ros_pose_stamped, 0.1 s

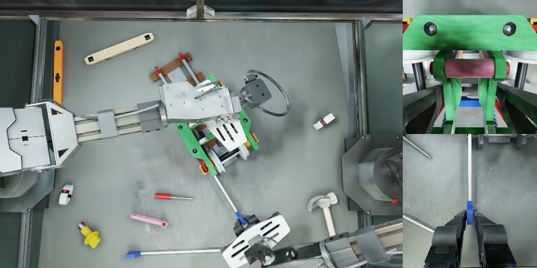R -115 -106 52, 22 12 -97, 53 -85 1, 9. L 112 -32 103, 1 0 -100, -85 -53 -1, 53. Camera -4 0 845, 13 -1 -99, 1 -100 1
right_pose: {position: {x: -0.1147, y: -0.1063, z: 0.0517}, orientation: {x: -0.954, y: -0.272, z: -0.122, w: 0.030}}
right_gripper: {position: 0.0085}
left_pose: {position: {x: 0.1119, y: -0.0319, z: 0.1030}, orientation: {x: -0.875, y: 0.485, z: -0.002, w: 0.002}}
left_gripper: {position: 0.0530}

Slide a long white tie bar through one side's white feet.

right_pose: {position: {x: -0.1118, y: -0.1027, z: 0.0535}, orientation: {x: -0.954, y: -0.271, z: -0.125, w: 0.032}}
right_gripper: {position: 0.0000}
left_pose: {position: {x: 0.1120, y: -0.0319, z: 0.1029}, orientation: {x: -0.875, y: 0.485, z: -0.003, w: 0.002}}
left_gripper: {position: 0.0460}
